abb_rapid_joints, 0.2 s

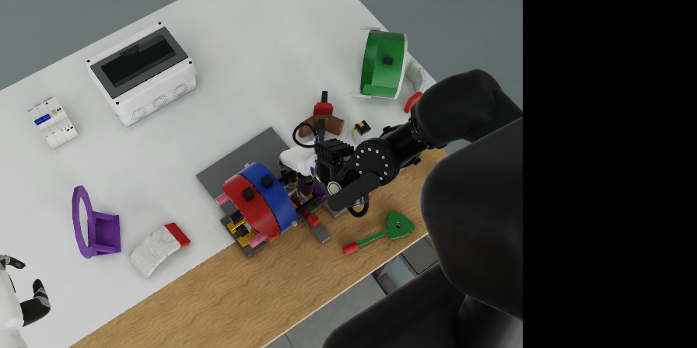R joints 85 2 -43 72 -9 -32 -33, 411 -62 54, -14 66 -74, 99 7 -11, 22, tips -110 116 151, -124 163 166, -106 114 121, -122 112 104, -143 110 95. L joints -19 80 -31 -99 67 33 -4, 416 408 291, 46 -64 -61, 88 24 42, 26, tips 48 113 187, 51 175 197, 52 125 145, 71 130 131, 93 133 126. Camera 27 244 1173, 36 -22 -91, -52 -85 0
T_ROB_R: MoveAbsJ [84.9,2.2,-43.0,72.5,-9.3,-31.8,-33.0], vmax, fine, tool0;
T_ROB_R: g_MoveTo 21.5;
T_ROB_R: Set_thumb [-110.3,116.1,150.8];
T_ROB_R: Set_index [-123.7,163.1,165.5];
T_ROB_R: Set_middle [-106.3,114.0,121.1];
T_ROB_R: Set_ring [-122.0,112.1,104.1];
T_ROB_R: Set_little [-143.3,110.0,95.2];
T_ROB_L: MoveAbsJ [-19.4,79.9,-30.7,-98.6,66.8,33.1,-3.5], vmax, fine, tool0;
T_ROB_L: g_MoveTo 25.8;
T_ROB_L: Set_thumb [48.2,113.3,186.5];
T_ROB_L: Set_index [51.3,174.9,197.2];
T_ROB_L: Set_middle [52.4,124.8,144.7];
T_ROB_L: Set_ring [70.6,129.6,131.2];
T_ROB_L: Set_little [92.7,133.1,125.7];

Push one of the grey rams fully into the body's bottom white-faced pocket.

T_ROB_R: MoveAbsJ [85.1,1.1,-43.3,73.4,-9.4,-31.8,-32.3], vmax, fine, tool0;
T_ROB_R: g_MoveTo 0.0;
T_ROB_R: Set_thumb [-110.4,115.9,150.8];
T_ROB_L: g_MoveTo 29.9;
T_ROB_L: Set_thumb [48.2,113.4,186.5];
T_ROB_L: Set_index [51.3,174.7,197.2];
